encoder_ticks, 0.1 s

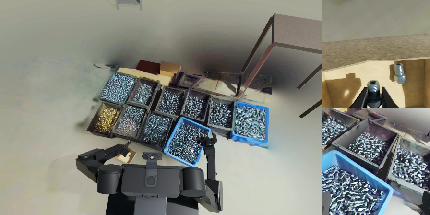R joints 9 28 -12 -104 -14 11 28, 423 -378 336, 93 -1 -36, 9 -96 27, 99. L joints 29 -42 -79 72 55 4 -36, 343 273 59, 17 -12 -98, -57 -82 0, 15. Camera -160 -41 1577, 55 1 -84, 4 -100 1
2146,2362,1915,866,1883,2177,2367,99,2376,1569,1153,2866,2673,2097,1633,15

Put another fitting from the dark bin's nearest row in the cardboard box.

2146,2362,1915,866,1883,2177,2367,99,2370,1605,1146,2788,2670,2076,1660,0
